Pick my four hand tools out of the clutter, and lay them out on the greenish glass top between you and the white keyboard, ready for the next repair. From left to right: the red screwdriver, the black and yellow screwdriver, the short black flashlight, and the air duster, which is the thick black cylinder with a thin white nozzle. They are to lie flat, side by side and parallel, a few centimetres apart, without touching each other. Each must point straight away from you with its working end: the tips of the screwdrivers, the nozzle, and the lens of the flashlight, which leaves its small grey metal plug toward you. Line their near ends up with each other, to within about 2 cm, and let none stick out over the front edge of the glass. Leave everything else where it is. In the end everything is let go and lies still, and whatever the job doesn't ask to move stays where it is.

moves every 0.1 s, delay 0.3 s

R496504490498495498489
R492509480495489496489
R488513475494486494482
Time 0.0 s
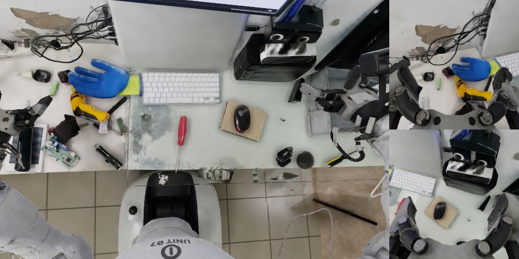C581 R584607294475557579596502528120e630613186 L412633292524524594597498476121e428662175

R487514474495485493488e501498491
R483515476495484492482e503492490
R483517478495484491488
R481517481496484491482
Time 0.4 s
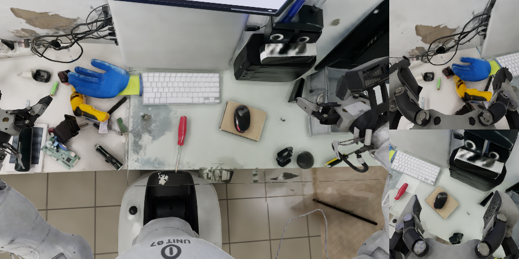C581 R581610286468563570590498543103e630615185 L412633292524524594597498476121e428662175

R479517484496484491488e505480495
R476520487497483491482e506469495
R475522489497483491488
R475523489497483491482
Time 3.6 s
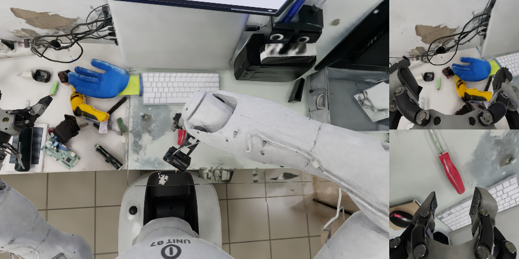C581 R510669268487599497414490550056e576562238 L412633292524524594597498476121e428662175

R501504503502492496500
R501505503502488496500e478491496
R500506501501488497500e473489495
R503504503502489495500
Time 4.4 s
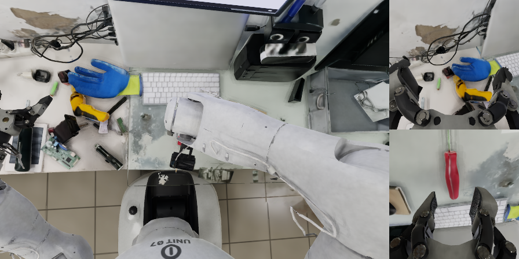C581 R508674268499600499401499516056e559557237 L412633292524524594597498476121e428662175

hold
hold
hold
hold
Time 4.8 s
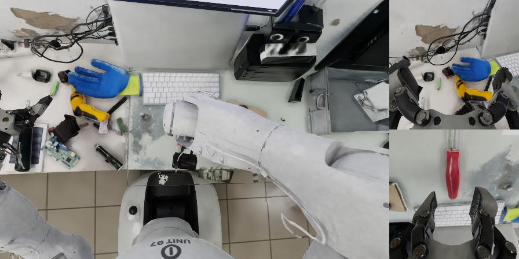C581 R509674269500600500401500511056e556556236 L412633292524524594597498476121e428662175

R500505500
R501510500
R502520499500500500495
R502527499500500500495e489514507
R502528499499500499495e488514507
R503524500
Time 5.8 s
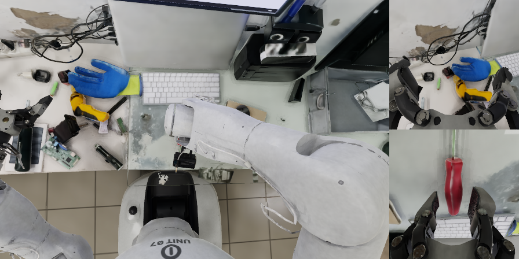C581 R509686269500600500401500511050e552562239 L412633292524524594597498476121e428662175

R500501501500500500462
R500501500500500500472
R500501500500500500472
R500501500500500500472
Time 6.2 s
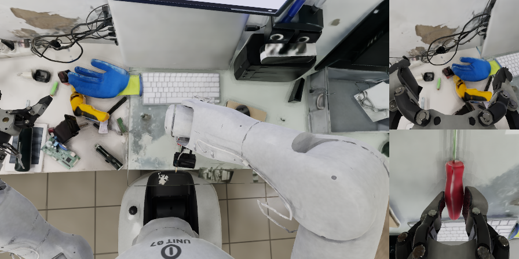C581 R510688269500600500401500511029e552564240 L412633292524524594597498476121e428662175

R500496500
R500491500
R500480500
R500473501
R499470502
R500469502
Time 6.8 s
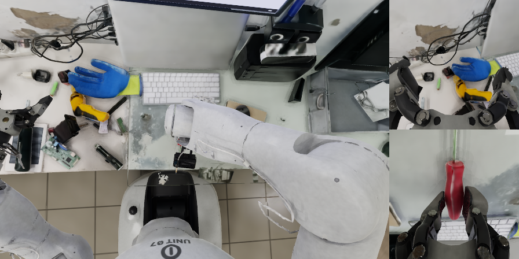C581 R510686268501600499401501511029e552562239 L412633292524524594597498476121e428662175

R500480502
R500492502e498493495
Re497497497
hold
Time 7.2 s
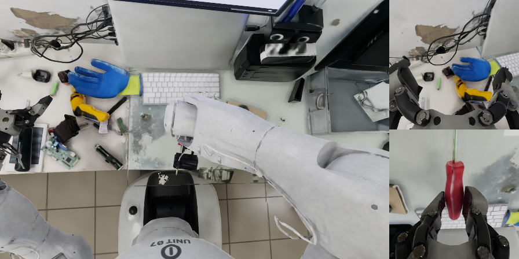C581 R510675268500600499401501511029e554556236 L412633292524524594597498476121e428662175

hold
hold
R500496499500506502490
R499494497500512504490
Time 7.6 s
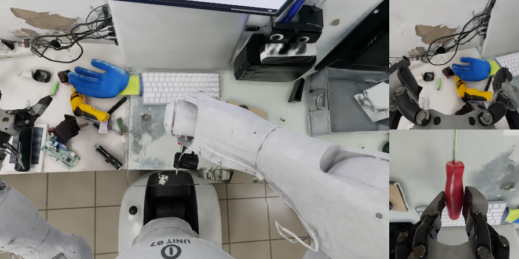C581 R510675269500600499401500511029e554554235 L412633292524524594597498476121e428662175

R500492497500516505490
R499492496499517506490
R499492496500518506490e507490492
R499492495501518505490e504488491
R501493496501518504490
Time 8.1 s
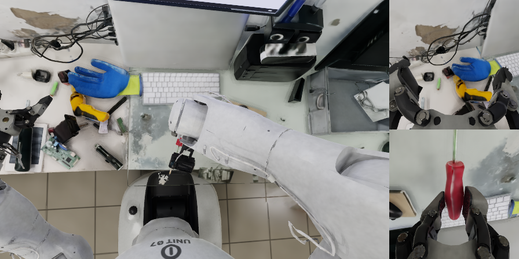C581 R509672267495600499404495529029e557553234 L412633292524524594597498476121e428662175

R499493495501519504490
R498494495501519504490
R497495494501518504490
R497496494501518503490
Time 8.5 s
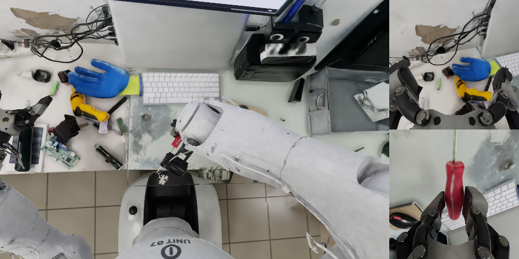C581 R508670265487599502416488553029e560549231 L412633292524524594597498476121e428662175

R496496493500519502490
R495497492500519502490
R494498492501518502490
R495498492500518501490
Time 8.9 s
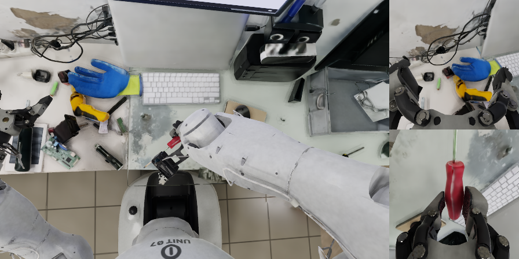C581 R507668263483598507435484575029e561546228 L412633292524524594597498476121e428662175

R494498492499518500490
R493499492499519500490
R493499491498519500490
R494499491497518500490e497502502
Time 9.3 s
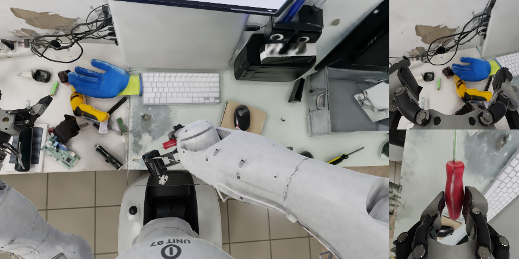C581 R505667260483598511459483590029e558544226 L412633292524524594597498476121e428662175

R493499492498518500490e498503503
R492500491497518500490
R492500491496518500490
R491500492496518500490
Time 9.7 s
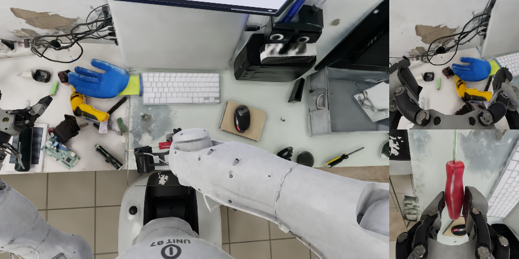C581 R503667257487598513486485598029e556544226 L412633292524524594597498476121e428662175

R491500492496518500490
R491500491495518500490
R491499491495518501490
R490499492496519501490
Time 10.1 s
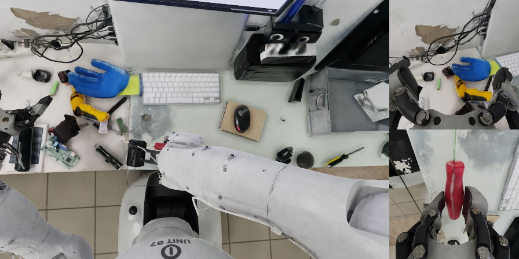C581 R500666253490599511513490599029e554545227 L412633292524524594597498476121e428662175

R491499492496519501490
R491500491495518501490
R491500491495518502490
R490500492496518502490
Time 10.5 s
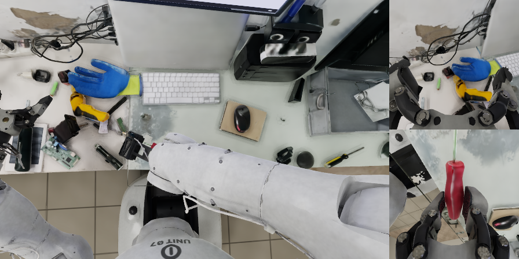C581 R497666250492599507540497591029e553546228 L412633292524524594597498476121e428662175

R490500493496519502490
R490501493496519502490
R490502493497519502490
R491504494497519501490e504512510
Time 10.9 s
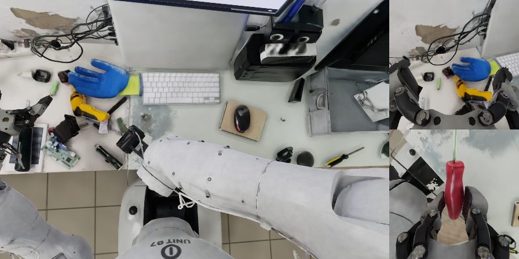C581 R493666246492600504564503577029e553548230 L412633292524524594597498476121e428662175

R491505494497518501490e504514512
R490507494497518501490
R491509494498519501490
R491512495498519500490
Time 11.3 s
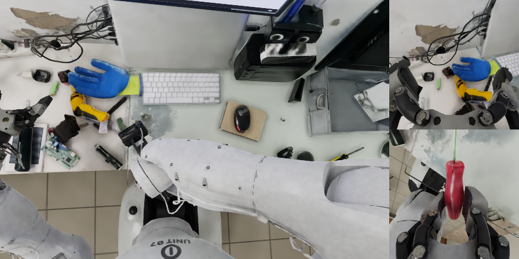C581 R490667244491600502582506556029e554552233 L412633292524524594597498476121e428662175

R492514494497519499490
R492517495497518499490e481507502
R493520496498517498490e476505499
R497519500500513497490
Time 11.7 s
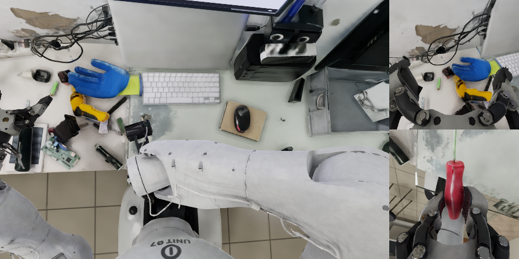C581 R487670243492600502595507531029e553557236 L412633292524524594597498476121e428662175

R497518500499509497490
R498517498498506498490
R499515499499505498490
R500512499499504498490e488505499
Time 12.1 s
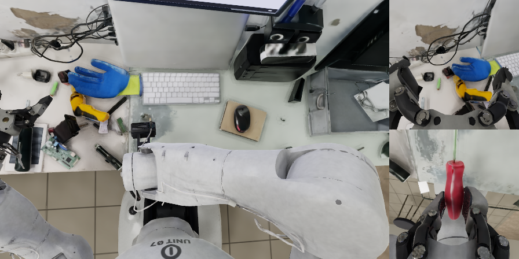C581 R485677241494600502599506509029e546560237 L412633292524524594597498476121e428662175

R499510499499503498490e489504499
R500506500
R500505500
R500507499
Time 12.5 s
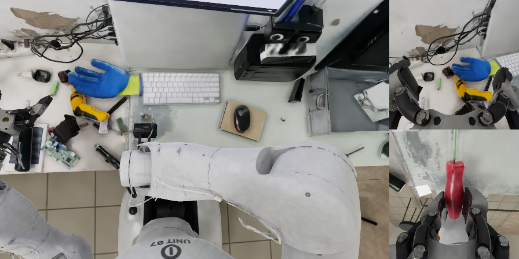C581 R484683241497600500600503502029e542564238 L412633292524524594597498476121e428662175

R499507499500501499490
R500507499
R500507500500501498490
R500506500
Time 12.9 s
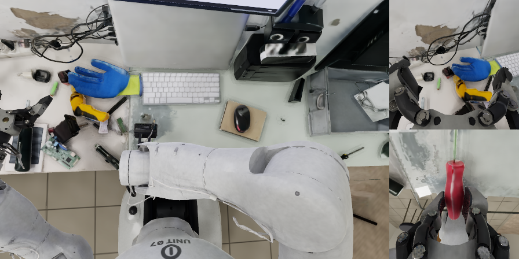C581 R484685241498600500600502501029e540565238 L412633292524524594597498476121e428662175

R499504499
R500502499
hold
hold
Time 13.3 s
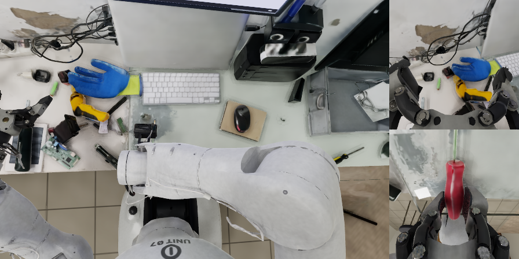C581 R484687241500600501600500500029e539566238 L412633292524524594597498476121e428662175

hold
R500500500499500500517 L505503497497504501488
R500500500499500500517 L509505495495509502488
R502488501500501501515 L512507493493513503481
R504476500 L513509492491514504487
R509468502501502501500 L513510492491514505481
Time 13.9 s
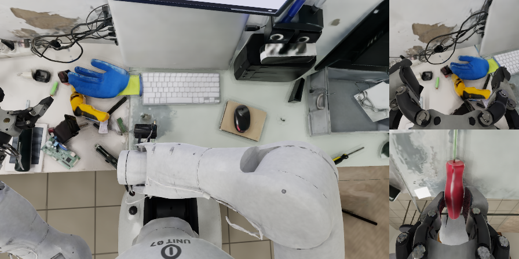C581 R484687241500600500600500500036e539566238 L413634291527527592596497472113e426661175

R514467501 L514511492492515506487e453482494
R523471502501503501500 L514512492492515507481e449477492
R527475502501504501500 L513517490491514508487
R531481502501504500500e519471481 L514517491492514508481
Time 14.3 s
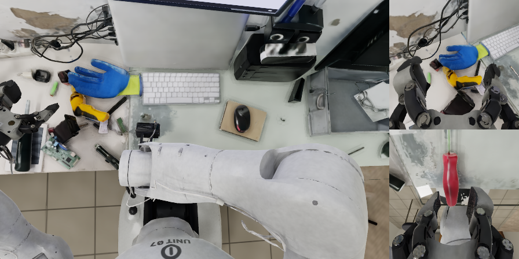C581 R487679241499600500600501498045e544560236 L419637287544538581588498453091e414658176

R533485502501504500500e516471479 L515516492493515508487e463473502
R537488504502505499500 L515515492493515508481e460468503
R537490503501505500500 L514519490492515510488
R536492502501505500500 L516518492493515510493
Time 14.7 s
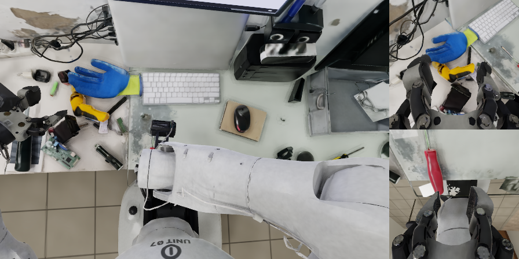C581 R497670241498600501600502493045e554551232 L426642284555551566577500436068e399650175

R536493502501505500500e521485484 L517515493495514509500e475470514
R536495502501505500500e519486483 L517514493495514509500e474467514
R537496502501505499500 L515517491495515511500
R537497501501505499500 L517515491496515511500
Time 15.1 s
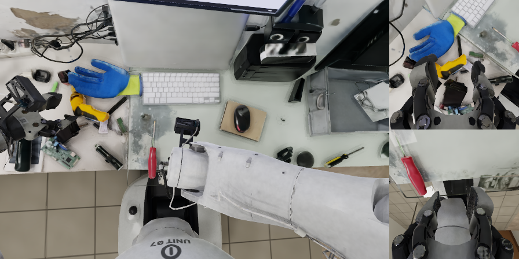C581 R512667243498600503599502486045e563544227 L432649280560564548562501421053e387639179

R536497501500505500500 L518514490496515510500e490478521
R536498501500505500500 L517513490497515510500e490476520
R536498501501506500500 L514514489497515511500
R536498500501505500500 L515513488498515510500
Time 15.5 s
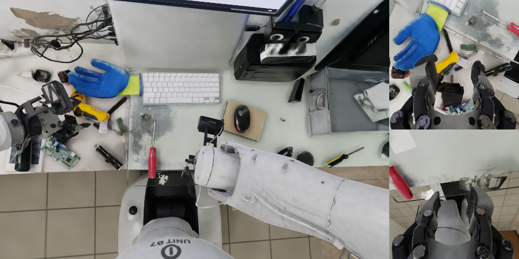C581 R526666244499600504598502479045e572541221 L440655277558575531544503410053e381630185

R536498501500505500500 L515511488498515509500e500489520
R535498501500505500500 L514511486498515509500e499485519
R535498501501506500500 L510511486499515510500
R536498500500506500500 L510510485499515510500
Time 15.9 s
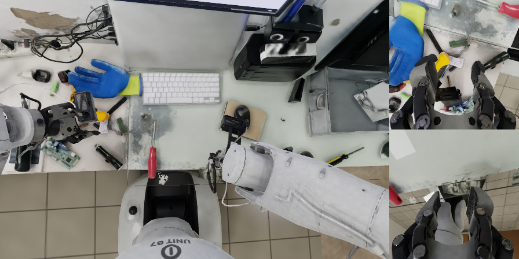C581 R541665245500600505596502473045e582540216 L446661272552584515523503403053e379625193

R536498500500505500500 L511509485499516510500
R535498501501505500500 L509508484500515511500e501485518
R535497500501505500500 L507507484500515511500e500482517
R536497500500506500500 L502506483501514512500
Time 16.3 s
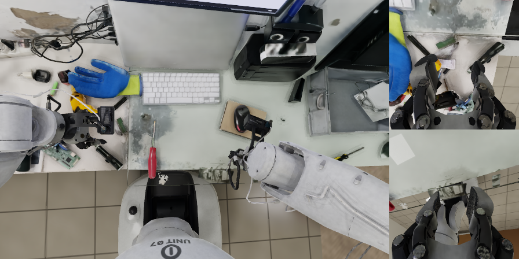C581 R555665245501600506594501466045e591539209 L450666266541591503502502400053e380621200

R536497501500506500500 L503506483502514512500
R535496502501506499500 L503505482503514512500
R534496501501506499500 L501504483503513513500
R529496501501506500500e513503483 L499503483504513512500
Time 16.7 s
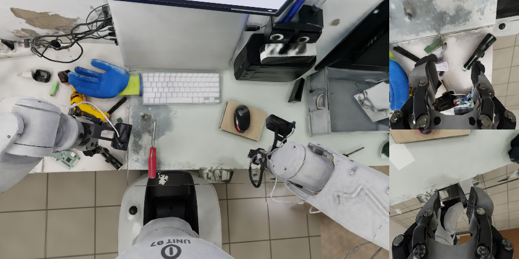C581 R569664246502600506591501460045e597539202 L452669259526596496482501402053e381616207

R526496501500505500500e512503485 L498503484505513512500
R520496501500504500500 L498503485504512511500e503478513
R518497502501504500500 L498503487504512509500
R514497501501504500500 L498503490504511507500
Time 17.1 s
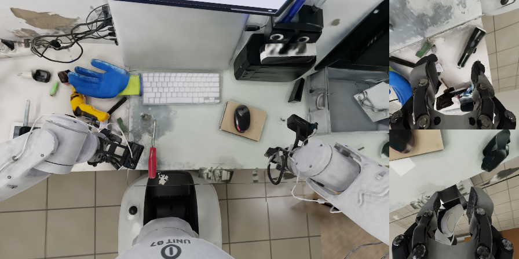C581 R582663246503600507588500453045e601539196 L452671252508600497464500407053e381608212

R512498500500503500500 L498504491504510506500
R510498500500503500500 L497504492504509506500
R510499501500503500500 L497504493503509505500e502489505
R506499501 L499503496501505503500
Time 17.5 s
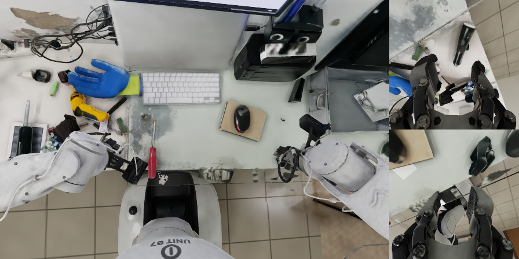C581 R589662246504600507585500448045e603539193 L451673247496600502450500414053e382602216

R505499500500502500500 L498502497501505502500
R505499500500502500500 L497503498502506502500
R506499500501503500500 L497504496502506502500e500487502
R506500500501504500500 L497505496501505502500e501484503
